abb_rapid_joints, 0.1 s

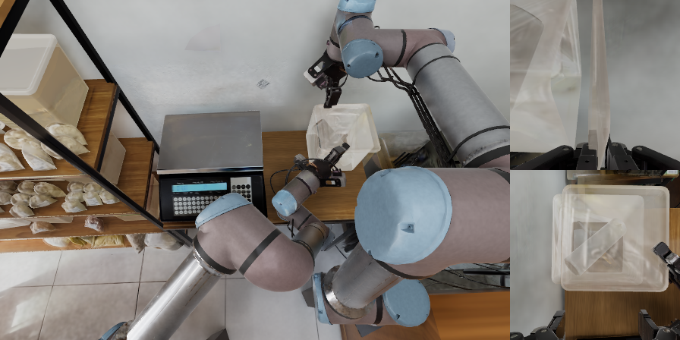R joints 67 -77 88 -101 -91 -91, 587 -412 355, 0 0 -100, -93 37 0, 78. L joints 23 -25 82 -237 -93 91, 446 -445 232, 33 -94 -1, 1 -1 100, 8. Camera 144 19 1018, 40 -17 -90, -39 -92 0
T_ROB_R: MoveAbsJ [67.1,-76.7,87.8,-100.8,-90.6,-90.9], vmax, fine, tool0;
T_ROB_R: g_MoveTo 77.8;
T_ROB_L: MoveAbsJ [23.0,-25.1,82.2,-236.7,-92.9,90.6], vmax, fine, tool0;
T_ROB_L: g_MoveTo 8.2;

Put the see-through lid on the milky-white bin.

T_ROB_L: MoveAbsJ [22.9,-22.5,80.9,-238.0,-92.9,90.6], vmax, fine, tool0;
T_ROB_L: g_MoveTo 0.0;
